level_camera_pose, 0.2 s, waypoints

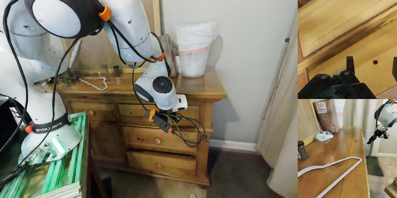R 68 471 666, 12 82 56, -71 -32 62, 47. Camera 348, -5 45 89, 99 11 0
R517618417512582556429468562047

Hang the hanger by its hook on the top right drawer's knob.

R514598412511589545429475566048
